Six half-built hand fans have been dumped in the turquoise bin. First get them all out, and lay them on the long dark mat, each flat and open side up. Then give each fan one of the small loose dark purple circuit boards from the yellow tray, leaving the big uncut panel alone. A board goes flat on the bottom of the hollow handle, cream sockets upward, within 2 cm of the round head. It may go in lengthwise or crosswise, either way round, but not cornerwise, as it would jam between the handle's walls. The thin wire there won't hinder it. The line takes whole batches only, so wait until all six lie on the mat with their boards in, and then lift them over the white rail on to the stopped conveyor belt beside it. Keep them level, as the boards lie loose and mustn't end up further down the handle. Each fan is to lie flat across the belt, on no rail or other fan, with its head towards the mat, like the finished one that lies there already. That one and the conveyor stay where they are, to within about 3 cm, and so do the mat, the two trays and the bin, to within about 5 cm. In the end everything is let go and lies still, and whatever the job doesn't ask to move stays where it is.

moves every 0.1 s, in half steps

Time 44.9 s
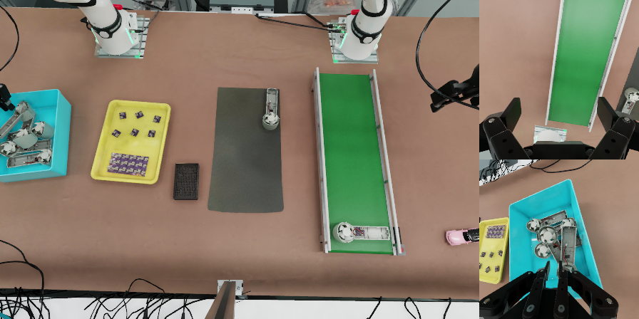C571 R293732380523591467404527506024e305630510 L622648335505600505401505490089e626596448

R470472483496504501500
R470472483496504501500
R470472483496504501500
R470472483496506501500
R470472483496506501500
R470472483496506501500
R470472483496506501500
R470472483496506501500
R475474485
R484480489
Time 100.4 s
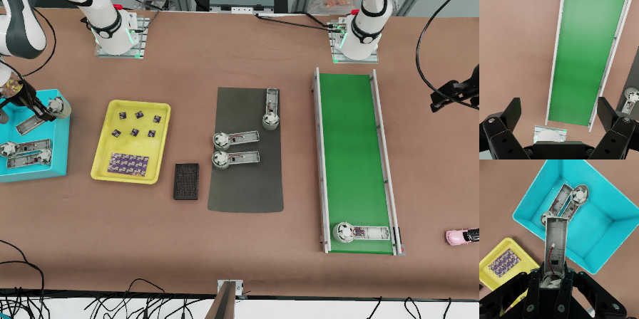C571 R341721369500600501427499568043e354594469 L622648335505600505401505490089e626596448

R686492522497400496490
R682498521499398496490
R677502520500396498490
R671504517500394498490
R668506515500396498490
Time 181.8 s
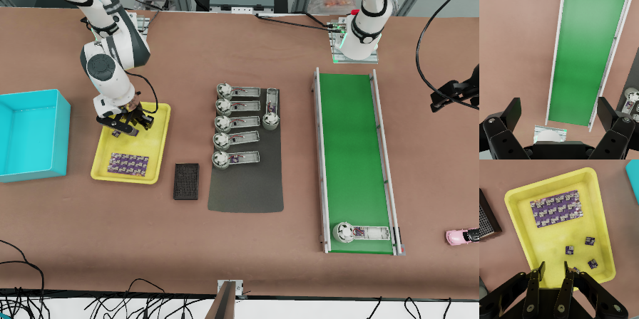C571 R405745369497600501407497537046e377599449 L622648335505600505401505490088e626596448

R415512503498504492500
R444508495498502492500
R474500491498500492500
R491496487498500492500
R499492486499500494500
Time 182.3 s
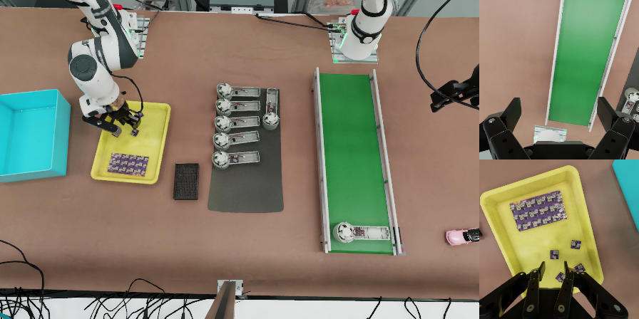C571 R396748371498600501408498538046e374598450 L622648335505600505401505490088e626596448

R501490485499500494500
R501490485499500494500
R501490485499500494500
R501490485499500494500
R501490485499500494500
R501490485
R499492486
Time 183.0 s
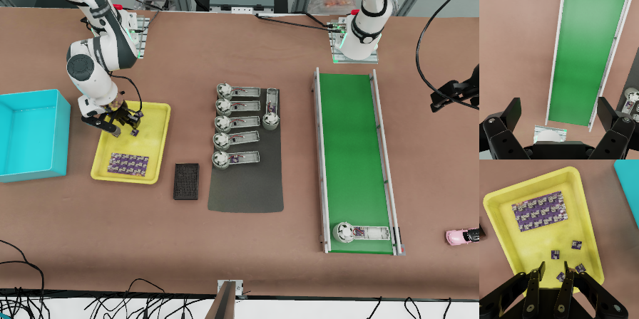C571 R396747371500600501407499538046e374598450 L622648335505600505401505490088e626596448

R500496490
R500500492
R501502494
R501502494
R501502494
R501502494
R501502496
R501502496
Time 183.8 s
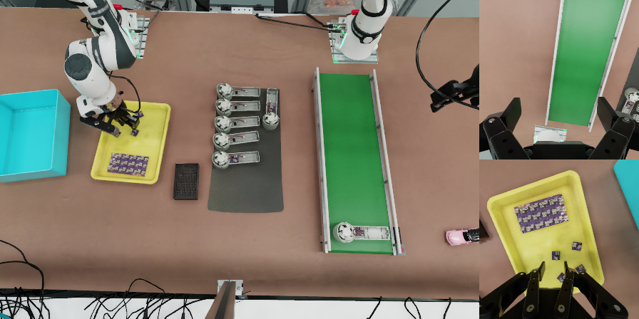C571 R396746370501600500407501538046e373598450 L622648335505600505401505490088e626596448

R500504498
R500504500
R500504500
R500504500
R500504500
R500504500
R500504500
R500526500
R500546500500498500500
R498566500500496500500
R500580498
R500574500
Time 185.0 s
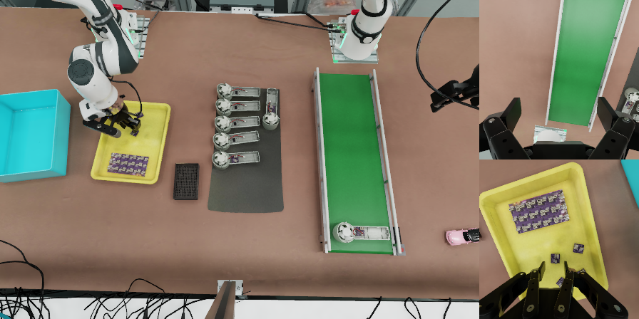C571 R395753370501600500407501537046e375600446 L622648335505600505401505490088e626596448

R502560500
R505544497
R509532494
R509520494
R509514494
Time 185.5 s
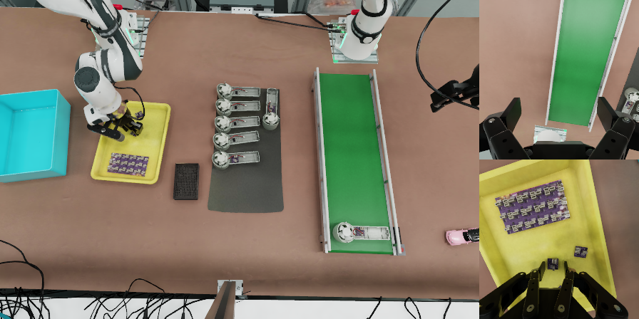C571 R395760370500600500407500537046e378603440 L622648335505600505401505490088e626596448

R507510496
R507508496
R507508496
R508508498
R510508498
R508508498
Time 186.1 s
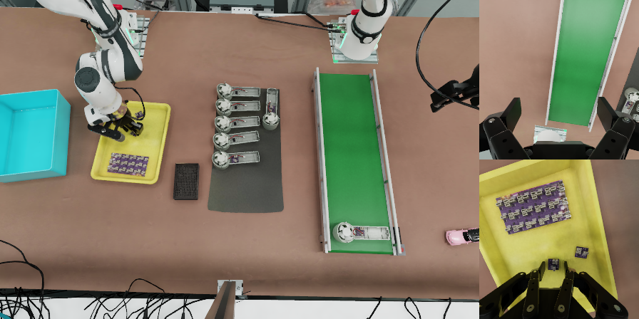C571 R395760370500600500407500536046e378603440 L622648335505600505401505490088e626596448

R506508499
R504506499
R504506499
R504506499
R504506499
R504504499
R504504499
R504504499
R504504499
R504504499
R502504500
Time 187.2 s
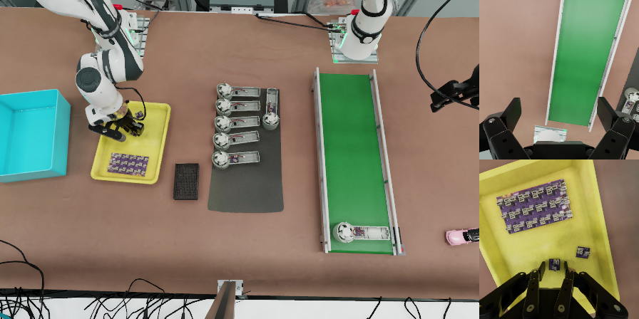C571 R396760370501600500407501536046e378603440 L622648335505600505401505490088e626596448

hold
hold
hold
hold
R500500498500498500460
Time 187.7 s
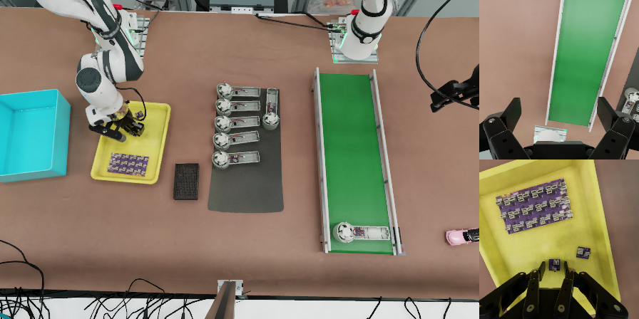C571 R396761370501600500407501536045e378604439 L622648335505600505401505490088e626596448

R500500500500498500460
R500500500500498500460
R500500500500500500474
R500500500500500500475
R500500500500500502475
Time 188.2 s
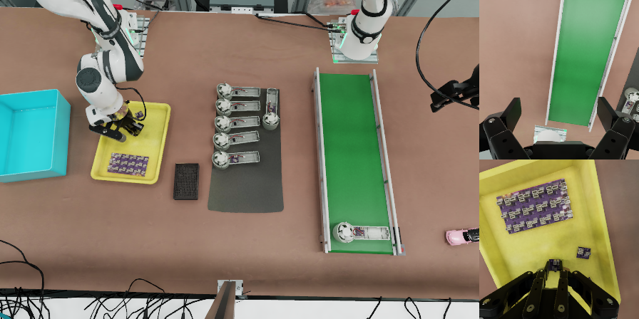C571 R396761369501600500407501536025e378603440 L622648335505600505401505490088e626596448

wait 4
R498478502
R498456502
R515412501500496502490
R529372502501494504490
R580374500500484510490
R623392502499476516490
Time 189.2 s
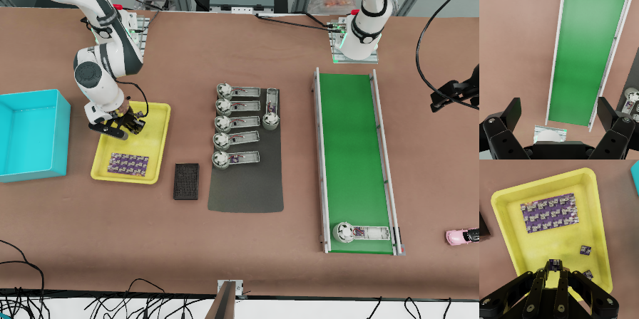C571 R402748367499600500405499531025e377601445 L622648335505600505401505490088e626596448

R659428501498470521490
R677462499499468525490
R678482491501468526490
R673492480502468528490
R669498468504468528490
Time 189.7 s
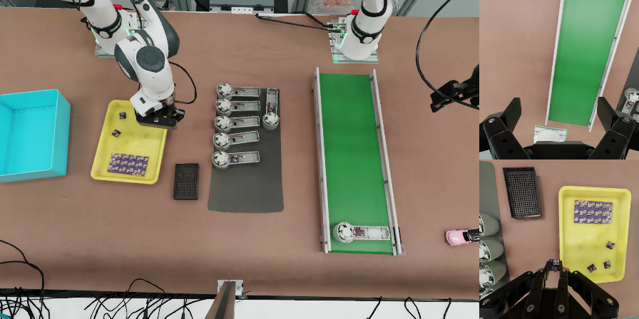C571 R437739368488599498401488509025e387603446 L622648335505600505401505490088e626596448

R668498463504468528490
R669496460502470528490
R673494457502472528490
R675494457501478524490
R679496456498484521490
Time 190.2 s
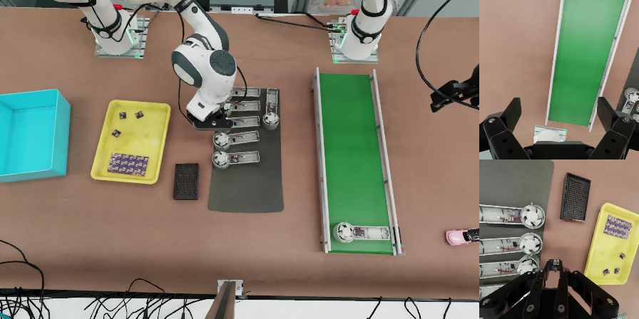C571 R470738366476597499404476488025e405617437 L622648335505600505401505490088e626596448

R668500454497492515490
R658504454496496511490
R618522458494500509490
R584538463493504507490
R545542471493504505490
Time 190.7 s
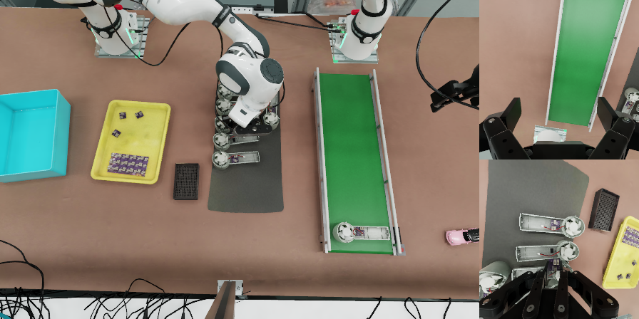C571 R495743363473596498405474483025e421638431 L622648335505600505401505490088e626596448

R517536474493504505490
R502514479493504505490
R496494482493504505490
R496480482493504505490
R495476485493504505490
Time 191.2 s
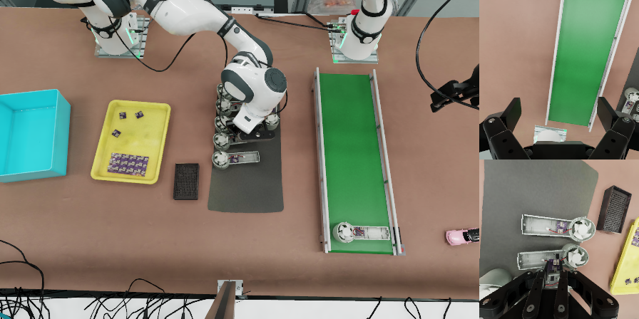C571 R498748362473596499405473484025e424645430 L622648335505600505401505490088e626596448

R493480485493504505490
R491482487493504505490
R491484487493504505490
R491484487493504505490
R491484487493502505490
R491484487493502505490
R491484487493502505490
R491484487493502505490
R491484487493502505490
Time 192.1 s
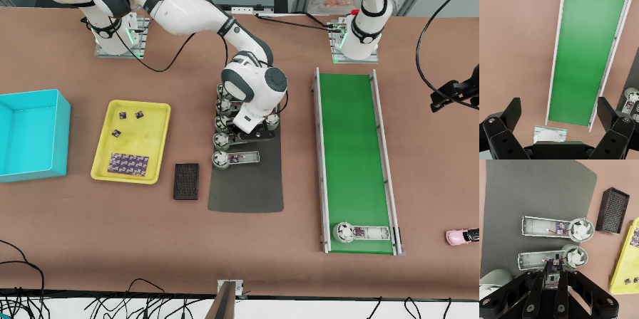C571 R497748361473596498405473484025e424645430 L622648335505600505401505490088e626596448

R492486489495502505490
R493488495497502505490
R496492499
R498496498
hold
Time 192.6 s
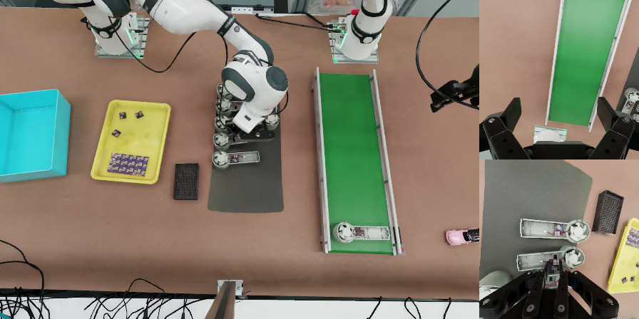C571 R497746360472596497405472485025e424645430 L622648335505600505401505490088e626596448

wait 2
R498504500
R500512500
R500518500
R500524500
R502526498
R504526497
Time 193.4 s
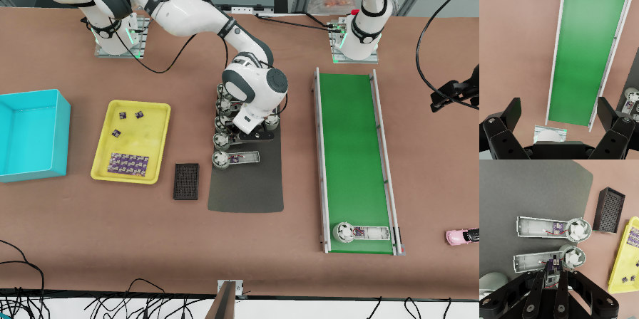C571 R496748361470595497406470486025e425646430 L622648335505600505401505490088e626596448

R503524495
R505522493
R503520493
R502518491
R500518492
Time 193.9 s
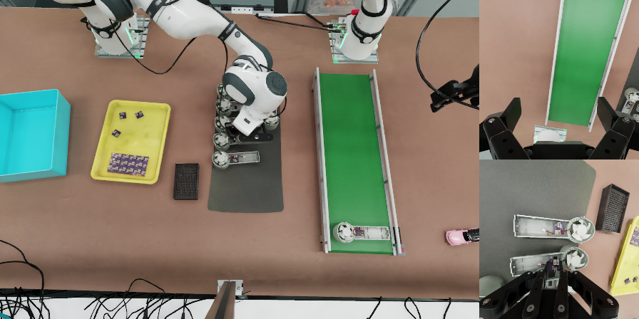C571 R495752361470595498406470486025e425648429 L622648335505600505401505490088e626596448

R498518492
R499516494
R499512496
R501508496
R501506496
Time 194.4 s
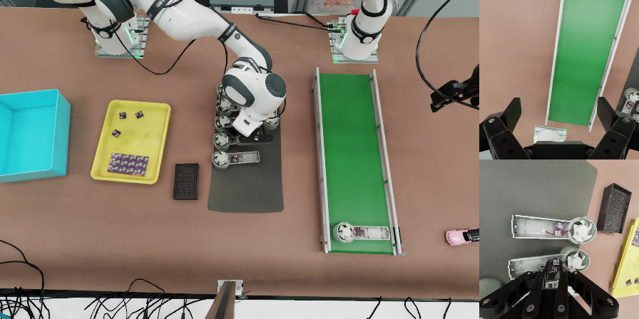C571 R495753360470595497406470486025e425648429 L622648335505600505401505490088e626596448

R501506496
R501506496
R501506496
R500506498
R496504501
R496502503
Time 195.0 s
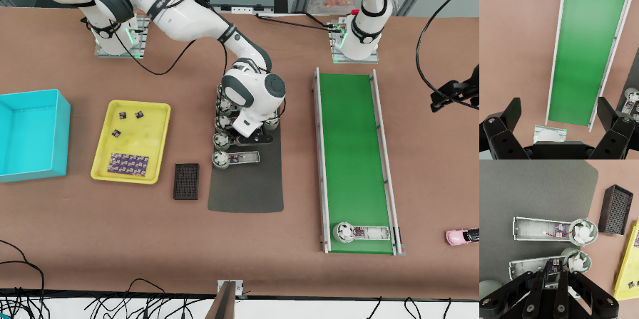C571 R496754359471596497405471486025e425648429 L622648335505600505401505490088e626596448

R496500503
R496498503
R496498503
R496498503
R496498503
R496498503
R496498503
R496498503
R496496503
R496496503
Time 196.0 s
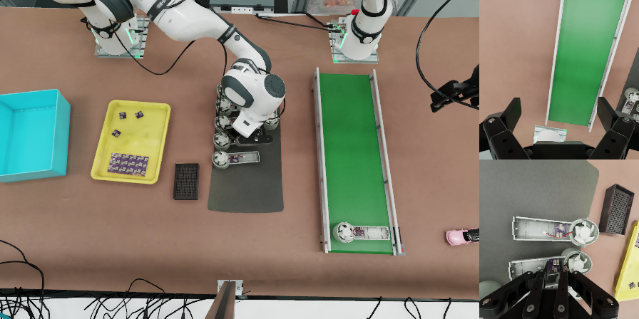C571 R496755360471596496405471486025e425648429 L622648335505600505401505490088e626596448

R496496503
R496496503
R498496502
hold
hold
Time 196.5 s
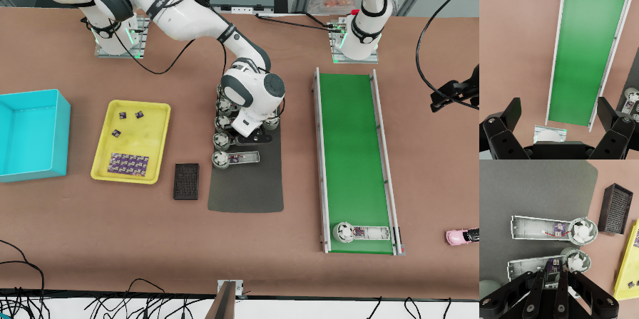C571 R495754360471596496405471486025e425648429 L622648335505600505401505490088e626596448

hold
hold
R502498500500500500514
hold
hold
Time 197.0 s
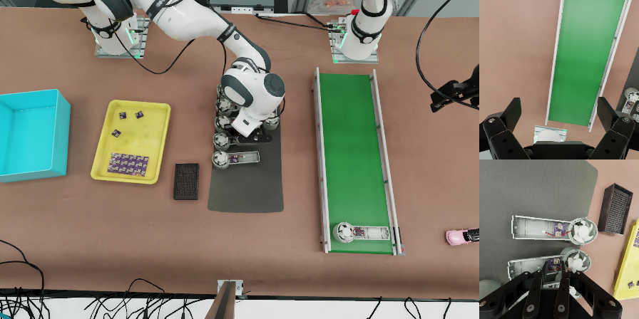C571 R495754360471596496405471486036e425647429 L622648335505600505401505490088e626596448

R500500500500500500496
R500500500500500500490
R500500500500500500491
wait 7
R500486500
R500472500
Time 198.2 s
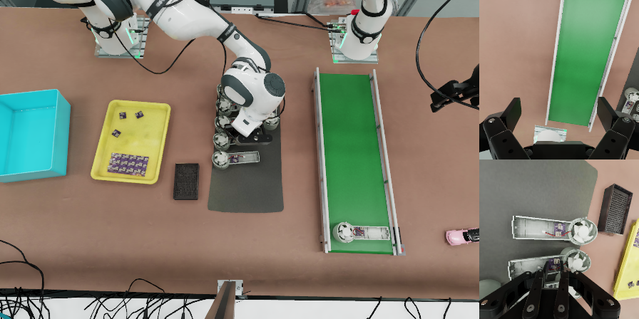C571 R495754360471596496405471486029e425647429 L622648335505600505401505490088e626596448

R500440500
R498412502
R455404519504494497500
R417404533507488495500
R364440554510480490500
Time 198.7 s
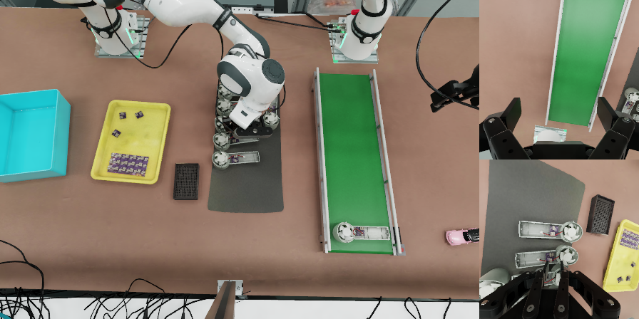C571 R493740360473596494405472485029e420636432 L622648335505600505401505490088e626596448

R326470567513476485500
R304496580515474483500
R296508592516472480500
R303510598516472478517
R318508599516472476517
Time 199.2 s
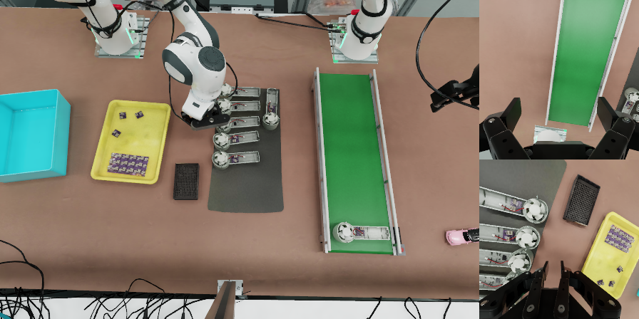C571 R462740367480598495406480471030e400612439 L622648335505600505401505490088e626596448

R327504596513472475515
R332502588511472475500
R337500581509472476500
R338500575507474476500
R343504560504478479500
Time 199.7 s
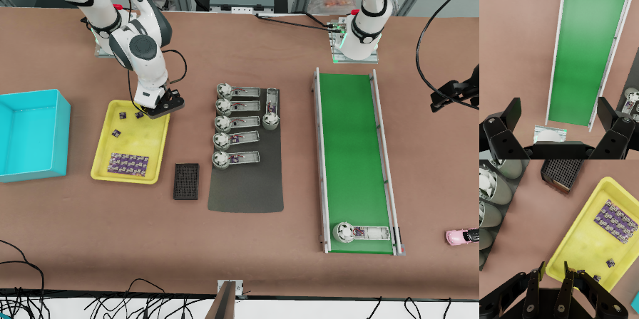C571 R426744383493600500411494454046e380598454 L622648335505600505401505490088e626596448

R346508547500482482500
R367510529500488488500
R389512514500492490500
R425508501498496492500
R451504491499496494500
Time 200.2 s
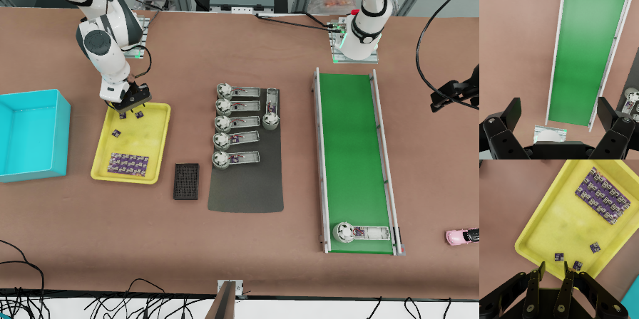C571 R401747390498600501413499450046e371595462 L622648335505600505401505490088e626596448

R479500488499496494500
R495494487499496494500
R503490483499496494500
R505490483
R507490482
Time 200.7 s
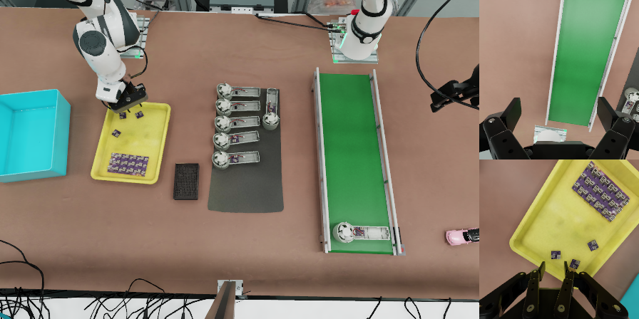C571 R398748390498600501414499449046e370595462 L622648335505600505401505490088e626596448

R507490482
R507490482
R507490482
R507490482
R505490485
R504490487
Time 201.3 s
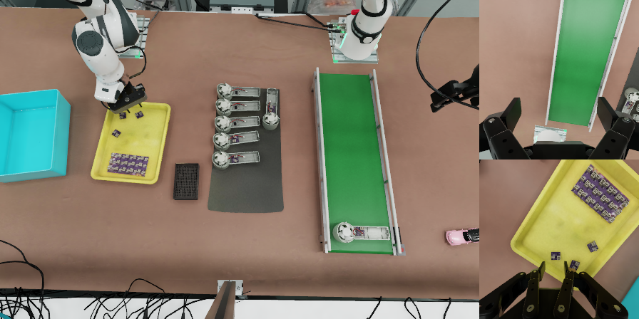C571 R398748389500600501414500449046e370595462 L622648335505600505401505490088e626596448

R504492489
R505496493
R507498495
R505498495
R505498495
R505498495
R505498495
R505498495
R505498495
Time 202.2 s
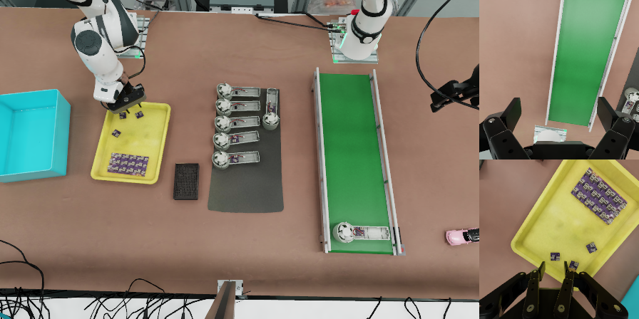C571 R398747388501600500414501449046e370594462 L622648335505600505401505490088e626596448

R505498497
hold
hold
hold
R498504502
R498504502
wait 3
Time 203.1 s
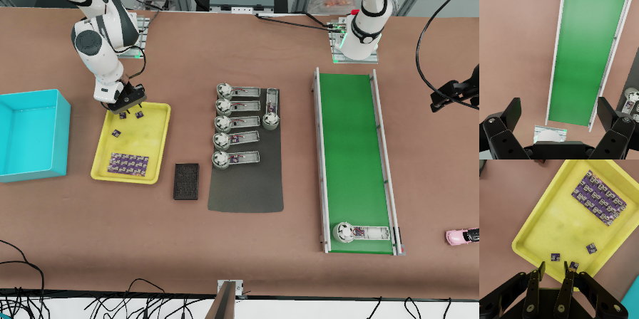C571 R399747388501600500414501448046e370594462 L622648335505600505401505490088e626596448

hold
hold
hold
R500524500
R498544502
R499562504500498502500
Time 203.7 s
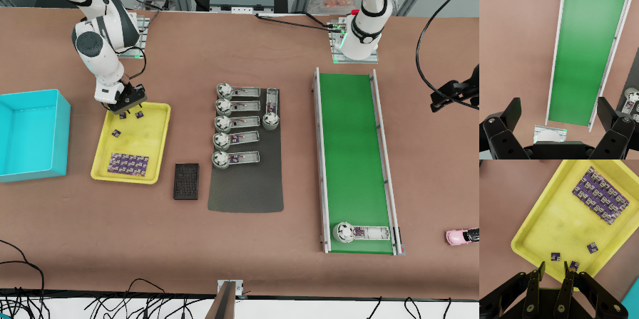C571 R399748389500600501414501448046e370595461 L622648335505600505401505490088e626596448

R498576502
R500570500
R500558498
R501544494
R500532492
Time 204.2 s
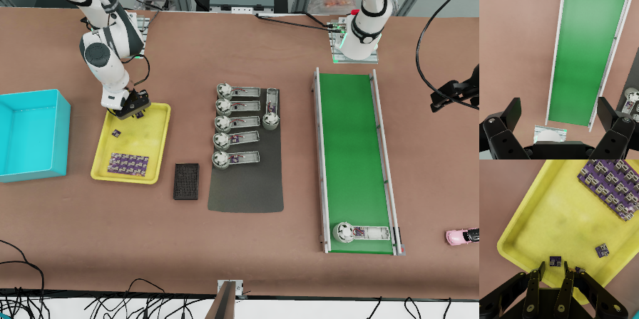C571 R398759390500600502415501448046e374598451 L622648335505600505401505490088e626596448

R502520491
R500512492
R500506492
R500504492
R501504494
R501504494
R501504496
R501504496
R501506496
R501506496
R501506496
R499504494
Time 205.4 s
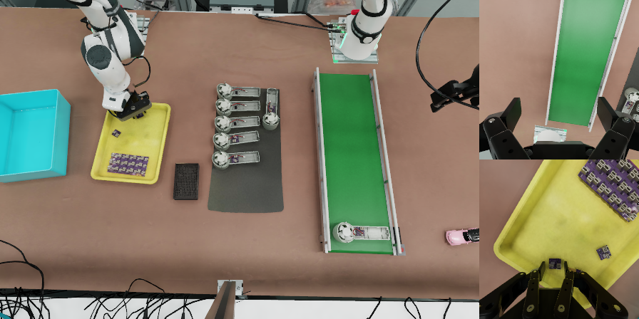C571 R399760390500600502415501448046e375599449 L622648335505600505401505490088e626596448

R499506494
R499506496
R500506498
R500504498
R500504498
R500504498
R500504498
R500504498
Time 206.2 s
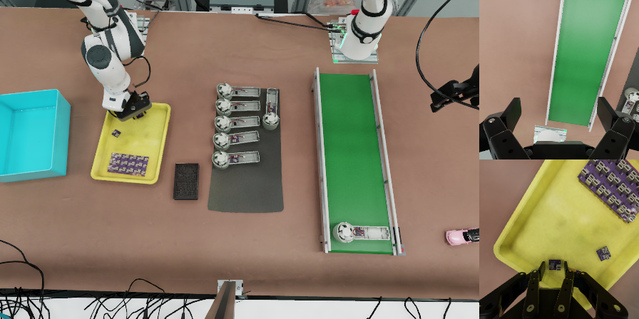C571 R399760389500600501415501448046e375599449 L622648335505600505401505490088e626596448

R498504498
R498504500
R496502503
hold
hold
hold
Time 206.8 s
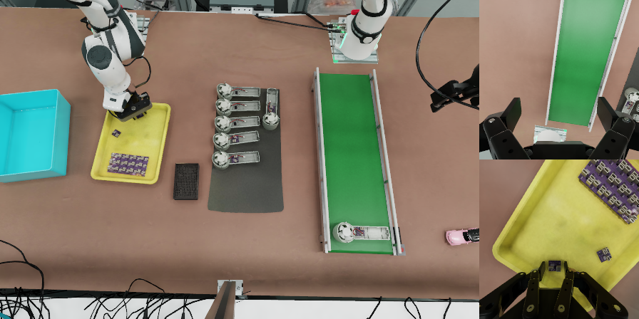C571 R399761389500600501415501448046e376599448 L622648335505600505401505490088e626596448

R496500501500498500460
R496500503500500500460
R496500503500500500460
R498500502500500500472
R498500502500500500472
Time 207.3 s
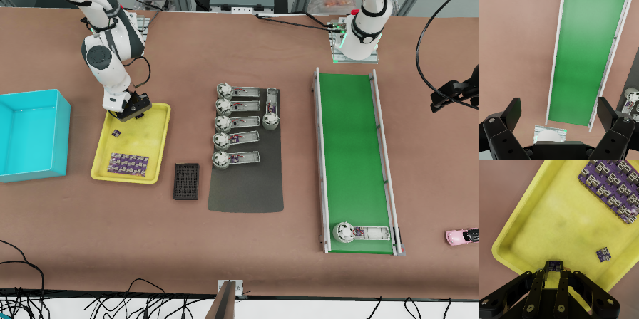C571 R399761389500600501415501448027e375599449 L622648335505600505401505490088e626596448

R498500502500500500472
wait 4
R500478502
R500456502
R516412501498502502490
R531370500499504504490
R582372494498516509490
R628388489497526515490
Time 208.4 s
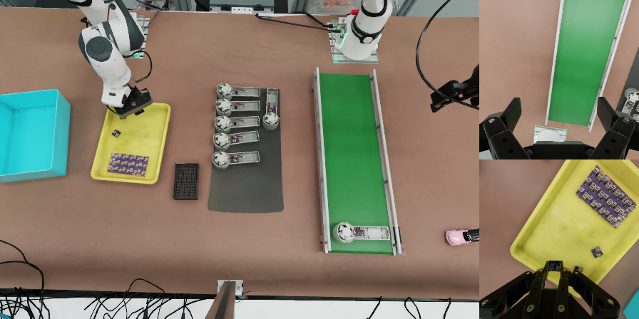C571 R404749387498600500413498450028e373596457 L622648335505600505401505490088e626596448

R667424487496532519490
R689456485498534521490
R693478478498534521490
R692492470498536523490
R691500464498536523490
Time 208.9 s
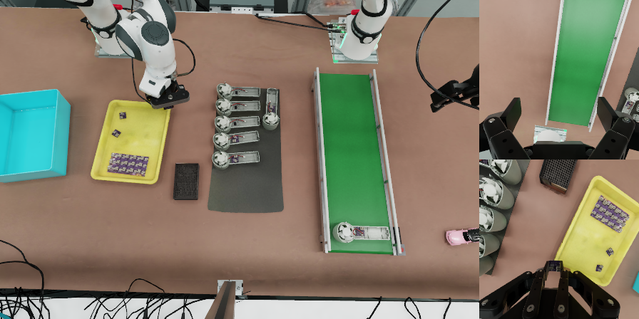C571 R436738386487599497406486468028e382598455 L622648335505600505401505490088e626596448

R692502462499536525490
R694500461496536523490
R696496461494534524490
R697498463494528520490
R697498465495522517490
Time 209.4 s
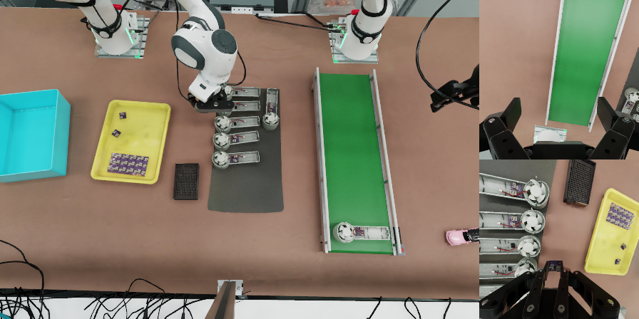C571 R467738381476597497404476485028e399610442 L622648335505600505401505490088e626596448

R685502467496514513490
R673504468498510511490
R633524471500506508490
R597540477499506506490
R556544485497504507490
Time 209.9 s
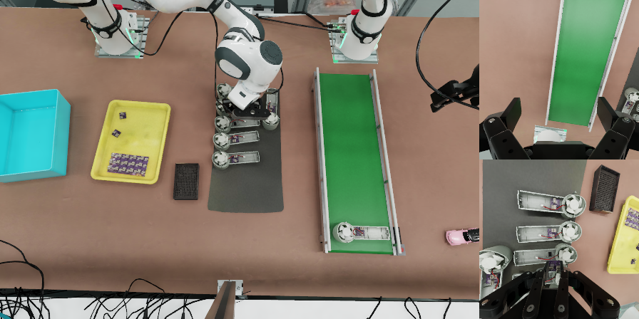C571 R495743377473596499404473490028e417630434 L622648335505600505401505490088e626596448

R529540490497504507490
R513516495497504507490
R510496498495502505490
R510482500495502505490
R511478502495502505490
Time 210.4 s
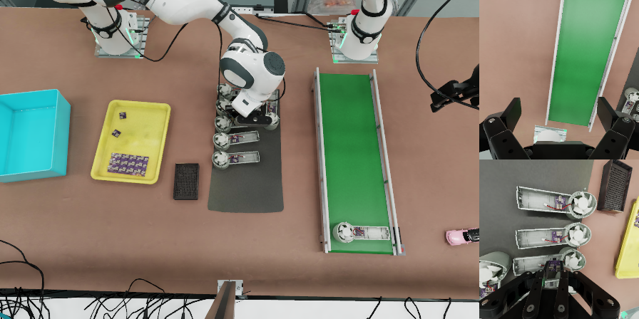C571 R497749376473596500404473491028e420636432 L622648335505600505401505490088e626596448

R511480504495502505490
R509482504495502505490
R507482507495502505490
R507482505495502505490
R507482505495502505490
R507482505495502505490
R507482505495502505490
R507482505495502505490
R505484505497500505490
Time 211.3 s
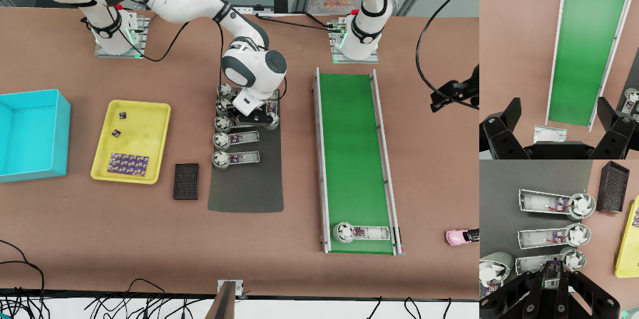C571 R498748376473596499404473491028e421636432 L622648335505600505401505490088e626596448

R503488505
R500494502
R496498499
R493498497
R494498499
